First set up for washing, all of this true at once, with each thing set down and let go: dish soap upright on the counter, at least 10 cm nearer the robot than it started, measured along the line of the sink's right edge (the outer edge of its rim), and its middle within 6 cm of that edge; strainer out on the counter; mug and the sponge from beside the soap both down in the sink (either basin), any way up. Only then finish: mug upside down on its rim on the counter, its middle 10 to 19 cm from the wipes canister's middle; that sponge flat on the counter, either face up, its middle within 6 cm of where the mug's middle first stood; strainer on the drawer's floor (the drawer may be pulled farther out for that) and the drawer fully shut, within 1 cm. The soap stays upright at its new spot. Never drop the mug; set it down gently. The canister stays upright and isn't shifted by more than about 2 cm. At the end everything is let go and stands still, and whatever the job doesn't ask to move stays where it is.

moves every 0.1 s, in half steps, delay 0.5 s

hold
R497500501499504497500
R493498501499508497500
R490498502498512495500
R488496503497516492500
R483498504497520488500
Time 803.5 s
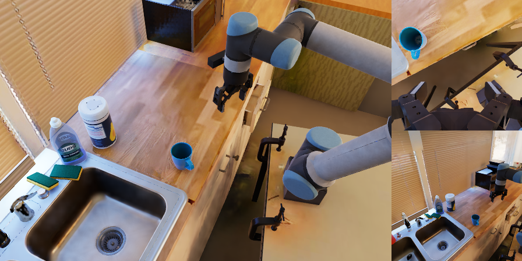C549 R526679430499600500579501562085

R478498506497524486500
R476498505497526486500
R473498506496528483500
R469500506497532481500
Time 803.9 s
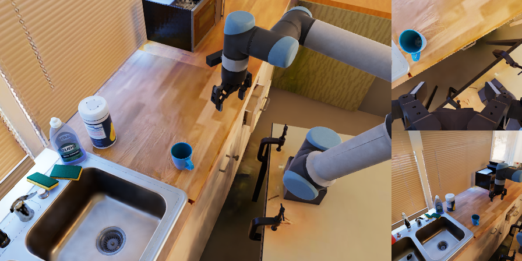C549 R525679431500600500581500559085

R465502507501534478500
R463504506503538477500
R459506504504538476500
R456510505505540474500
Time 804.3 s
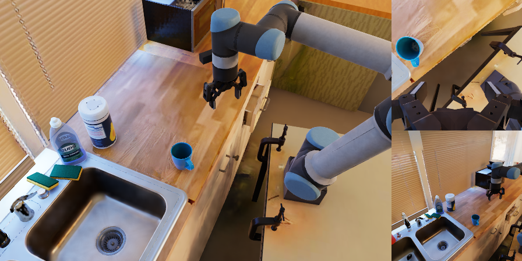C549 R520678432508600497589494545085

R452514505507540473500
R450518505510542472500
R447522501513542471500
R445526501515542470500
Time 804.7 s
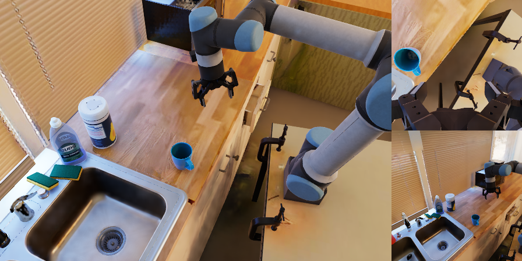C549 R515678433518598494595484527085

R444530498520542469500
R445534496522540468500
R444538493524540469500
R443542491527538468500
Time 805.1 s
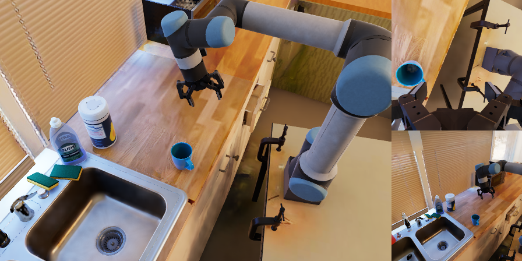C549 R505681434534594492594466498085

R444546489529536469500
R446552488531534468500
R449554487534532471500
R451556483536530472500
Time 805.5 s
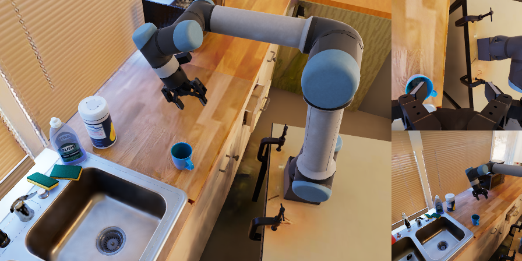C549 R496685434547588492584453472085

R454558480538528473500
R457560479538526473500
R461562479539524475500
R464562478539520475500
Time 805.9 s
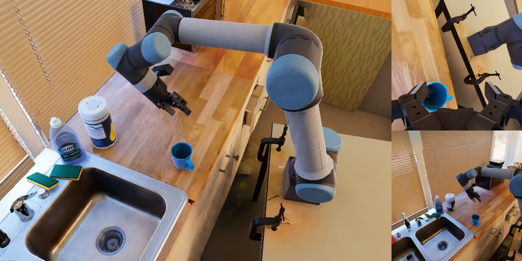C549 R484694433563577494561446443085

R466562477538518477500
R471560477537516479500
R475560476536514483500
R480556476533512484500
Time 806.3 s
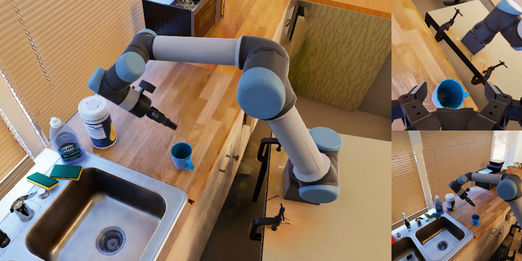C549 R476704430574567499541454421085

R482554477533510484500
R485548478530508485500
R488544482527506488500
R492538483522506490500
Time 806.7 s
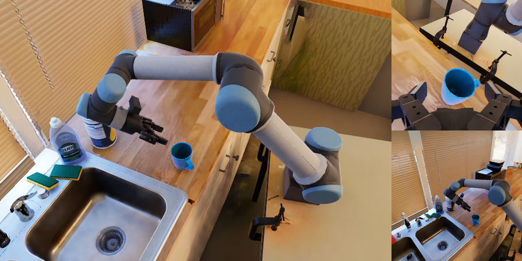C549 R469715426583556504525470408085

R493534486519504491500
R497528488516502494500
R498522490513500495500
R501512494508500497500
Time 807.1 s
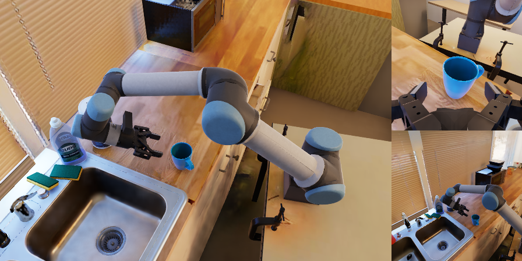C549 R466724422588547509517487402085

R500506496
R503502499
hold
R503504499
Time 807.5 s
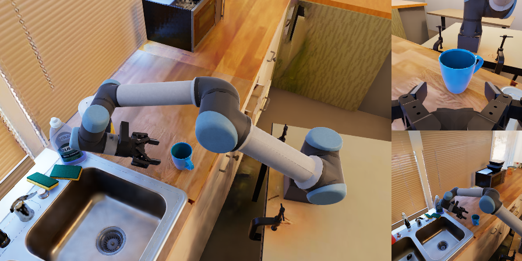C549 R464730420590542512514498401085

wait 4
R508504501
R528516506
R554528510500496500500
R580536517500494500500
R593536516499492502500
R590530514
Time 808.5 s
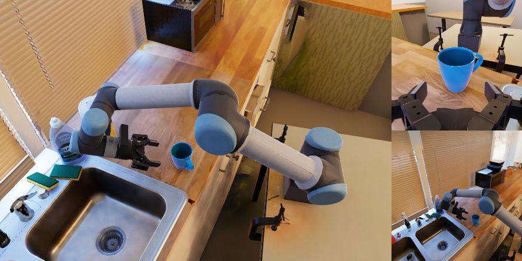C549 R464731419590541513514500401085

R566520509
R530506506
R507498503
R497496503
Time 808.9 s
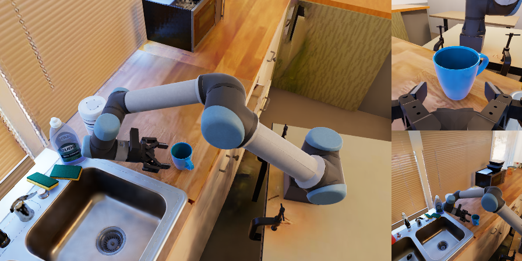C549 R475737421590540516517500401085

R498496504
R498496504
R498496504
hold
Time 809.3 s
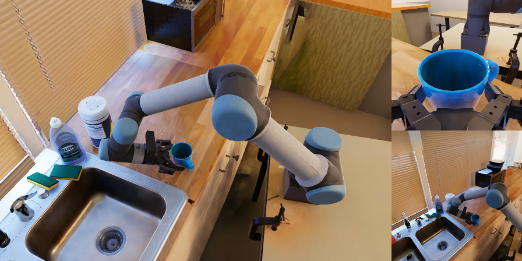C549 R486741422590540517519500402085

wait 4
R500500500500498500460
R500500500500498500460
R500500500500498500460
R501500498500500500460
R496470494498498504460
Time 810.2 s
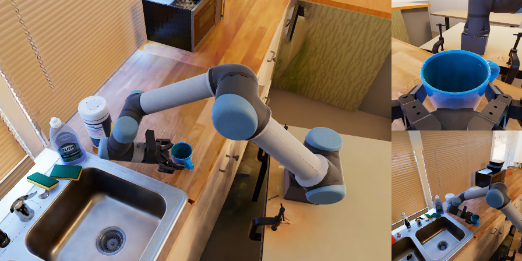C549 R486740422590541517518500402085

R493442491496496505460
R480426476487488516490
R470434463479482524490
R467446460477480527490
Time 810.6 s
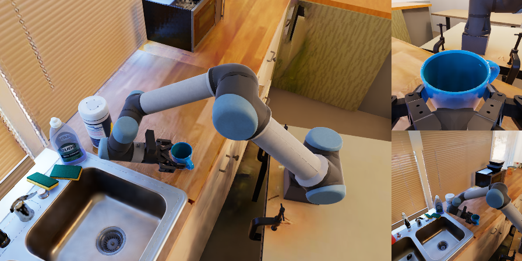C549 R485740422590541517519500402075

R473456467480482522490
R485476480489490510490
R494490489494496504490
R502502496
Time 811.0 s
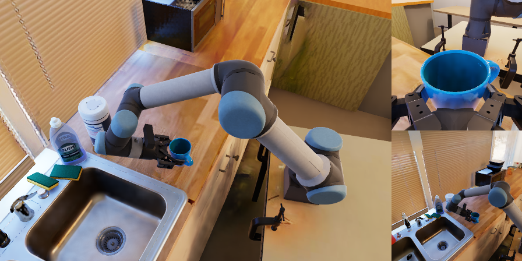C549 R483731420586547519523496403075

R502502496
hold
hold
hold
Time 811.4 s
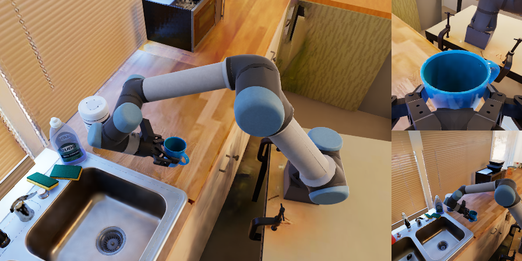C549 R479724415578559521533490406075

R457510458490492513490
R366524356467472540490
R292524250446452566490
R347514304457462549490
R404500354471470533490
R465500444489488510490
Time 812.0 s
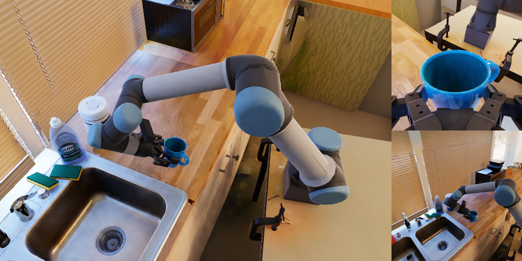C549 R479724415578559521533489406075

R472500458492490509490
R500504500
hold
hold
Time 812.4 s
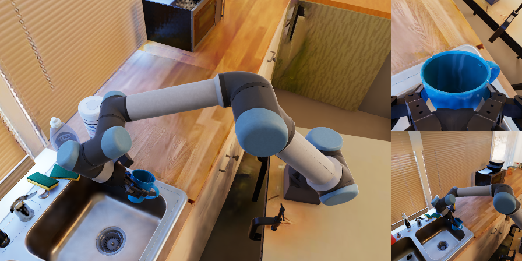C549 R451727381551584517557481420075

hold
R496506500
R490522498497500503490
R483544495493498506490
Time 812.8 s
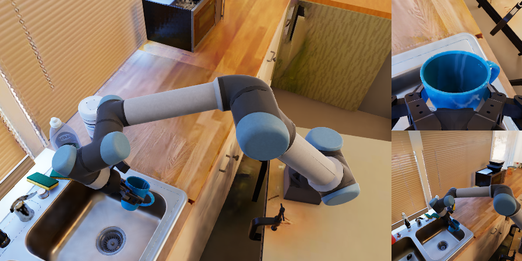C549 R447727375546587515562480424075

R476570490487494510490
R471590487484492513490
R467606486482490516490
R467616486481488518490
R468622484479486519490
R472624484478484521490
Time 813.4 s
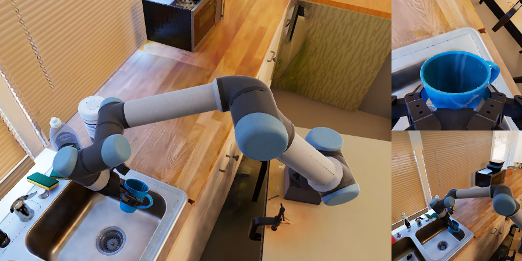C549 R445732374544589513563480425075

R477622483477484523490
R482618486479482524490
R488610486481482524490
R495600487483482523490
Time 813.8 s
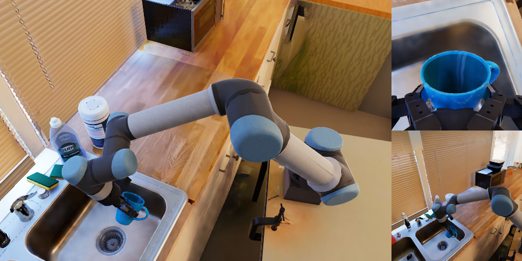C549 R439750372534594506570479432075

R499590487483482523490
R503578488485484520490
R507564490488486519490
R509550493491488516490
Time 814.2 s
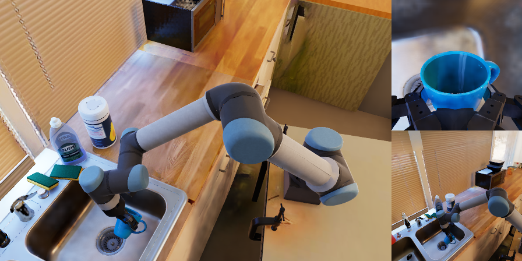C549 R435771368519598495580482443075

R509536495493490512490
R507524499495494507490
R504512500
R504508502
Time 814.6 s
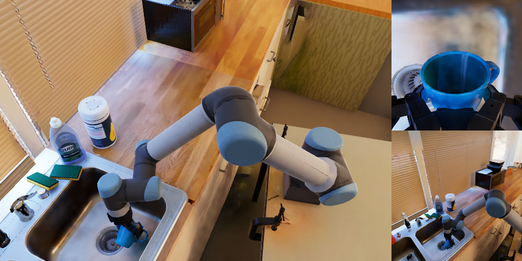C549 R434785366507599488587488453075

R501504503
R501504503
R501504503
R502504501
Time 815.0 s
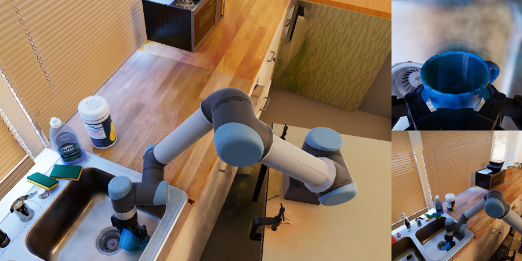C549 R435791365499599483591493459075

hold
R500504500
R500506500
R500506500
R500504500
R500504500
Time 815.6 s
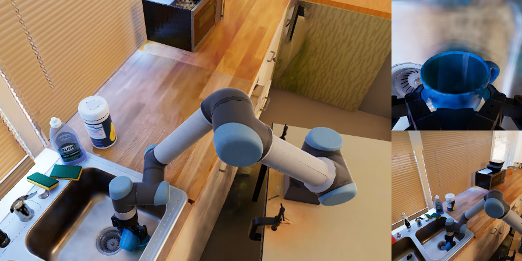C549 R435792365499598483591493459075

R500506500
R500506500
R500506500
R498506499
R498506499
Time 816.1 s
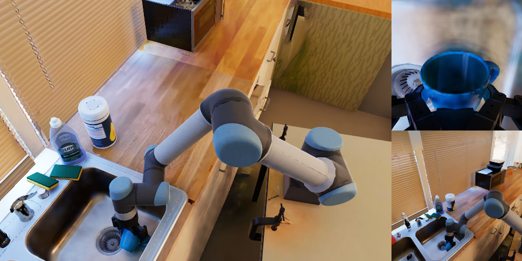C549 R435793365500598483591493459075

R500500500
R500500500
hold
hold
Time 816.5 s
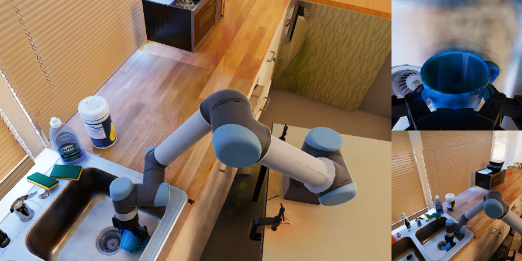C549 R436794365500598483591493459075

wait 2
R500500500500500500514
R500500500500500500510
R500500500500500500510
R500500500500500500508
hold
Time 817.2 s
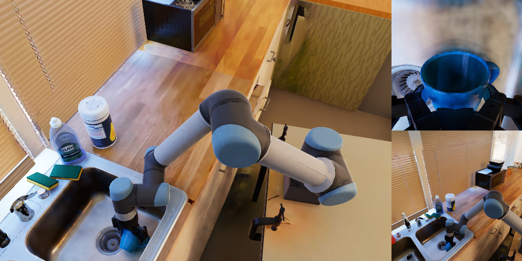C549 R435794365499598483591493459075

hold
R500470504
R501442509
R498404519502498501500
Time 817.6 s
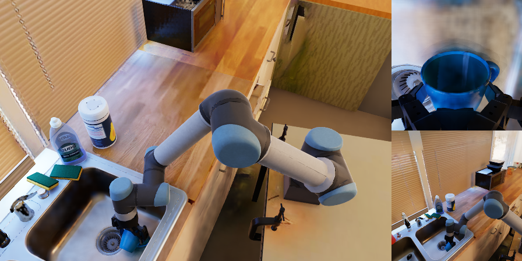C549 R435794365499598483591493459085

R493386525
R476380540509486504500
R459388550513478506500
R442398558519466511500
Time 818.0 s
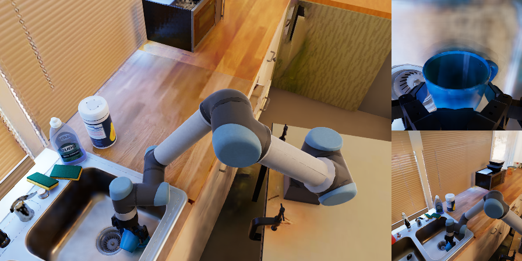C549 R435792365500598483591493459085

R436400562519466511500
R434402563523464512500
R432400562522464509500
R442412554520468509500
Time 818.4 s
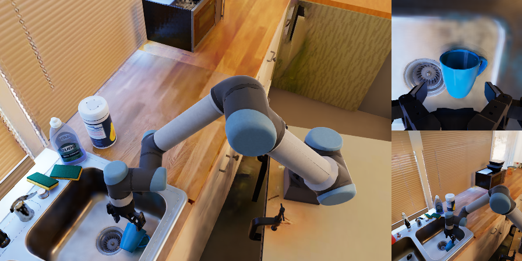C549 R433773370500599485593495463085

R450424546517474507500
R473456528508486506500
R486476513503494503500
R499492502
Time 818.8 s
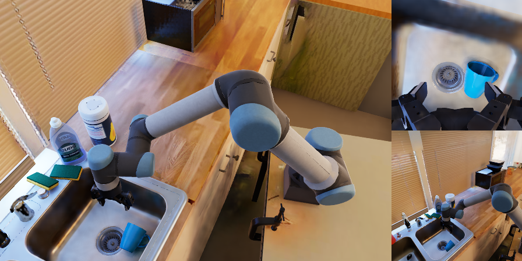C549 R422756381496600498599504484085

R497492501
R497492501
R497492501
R500496500
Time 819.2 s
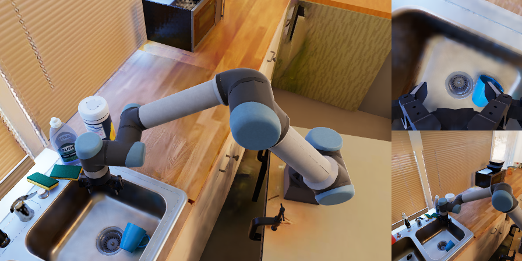C549 R415746388492600505600508499085

hold
R497498501502498501500
R491498505505492504500
R481498509508482508500
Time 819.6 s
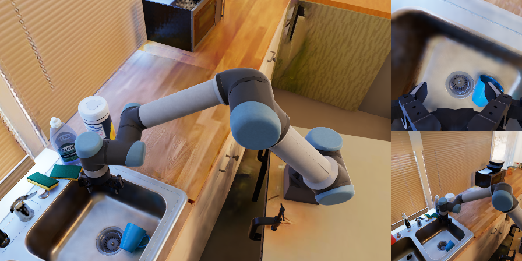C549 R415745388492600505600508499085

R473498512510470511500
R465498515514462513500
R459496519517456516500
R455496524522452516500
R454494526525448517500
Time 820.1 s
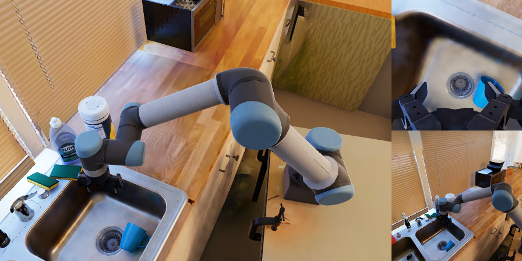C549 R413744389490599506599510502085

R455492529530448515500
R456490527532448516500
R458488528535450515500
R463486525536452513500
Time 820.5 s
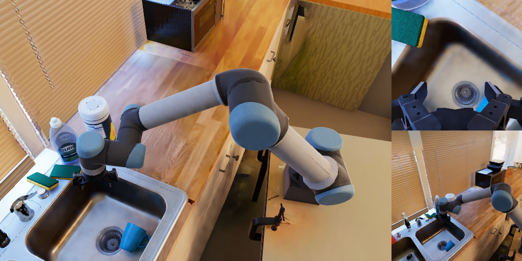C549 R407742392479597512595518527085

R467484525535456511500
R473486521534462508500
R477488518530466506500
R485492515526474505500
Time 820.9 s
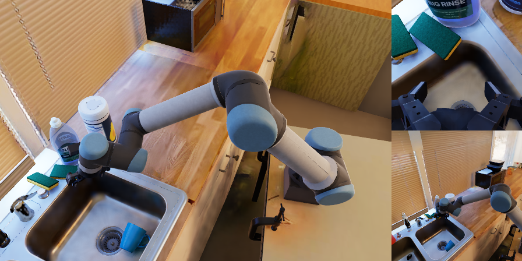C549 R398739397463591520579519559085

R489496510521480502500
R495504507513490501500
R499508502505494498500
R501510498
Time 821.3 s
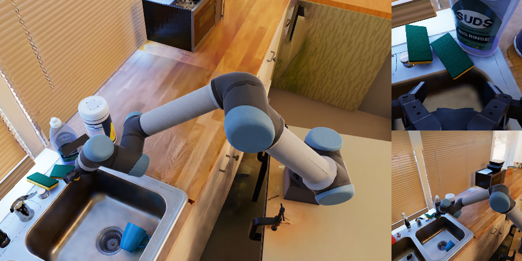C549 R392734402450582527559509581085

R501510498
R501508498
R501508498
R501506498
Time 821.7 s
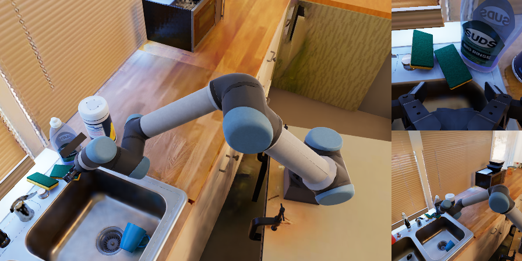C549 R390732404445578531549500587085

R501504498
hold
hold
R476530509
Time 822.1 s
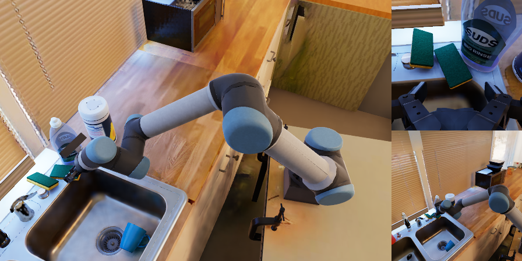C549 R390732404445578530549500587085

R436584531499496502500
R422608540
R450572531
R485522511
R498496504
R499496502
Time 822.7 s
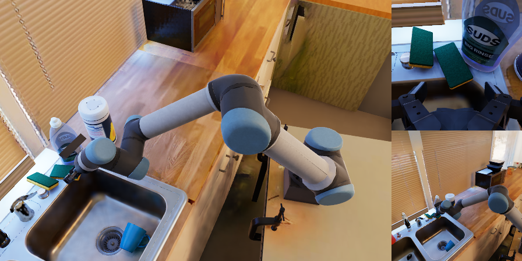C549 R389734404445578530548500587085

R499496502
R499496502
R499496502
hold
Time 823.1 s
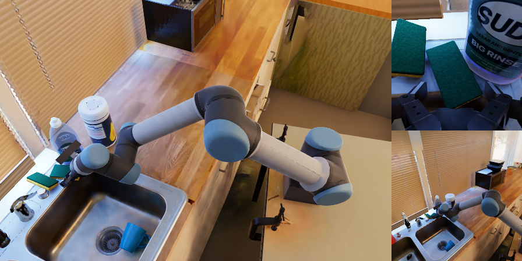C549 R380748409444578529547500588085

hold
R500498500500500500460
R500498500500500500460
R500498500500500500460
R500498500500500500460
R500498500500500500460
R500498500500500500460
R500498500500500500460
R500500500500500500460
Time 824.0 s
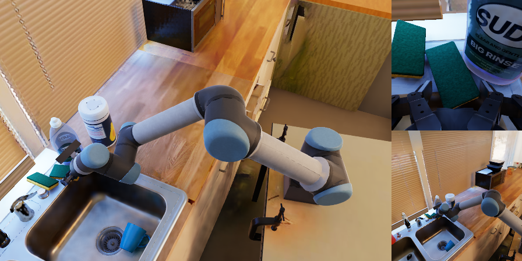C549 R380747410444578529547500588064

R500482500
R500462500
R513440486
R523434471
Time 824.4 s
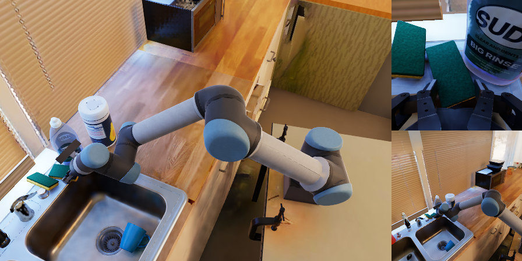C549 R380747410444578529547501588053

R528442464
R526454465
R516478478
R509492489
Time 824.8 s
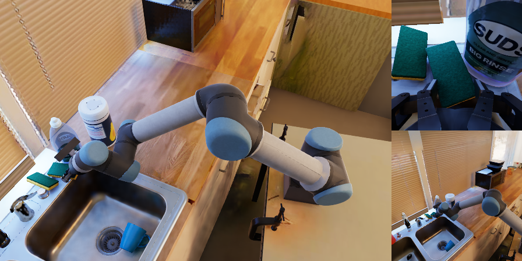C549 R380743409444578529547500588053

R503504497
R503504497
R502504496
hold
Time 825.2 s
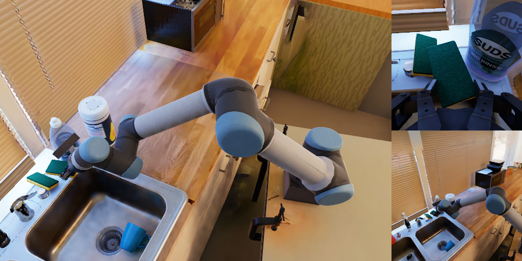C549 R384733404444578529547501588052

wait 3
R525514452496496494490
R573534366487492484490
R598540333483492478490
R567524389488496486490
R521504466
hold
hold
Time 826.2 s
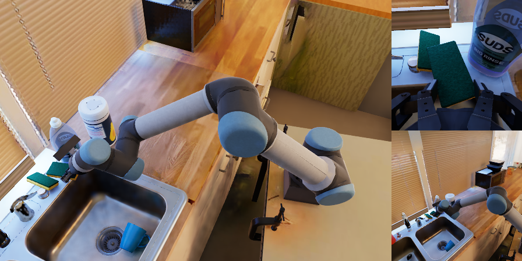C549 R387734399446579527546501589052

hold
R492520488499502497490
R477576457496512494490
R462652416494524489490
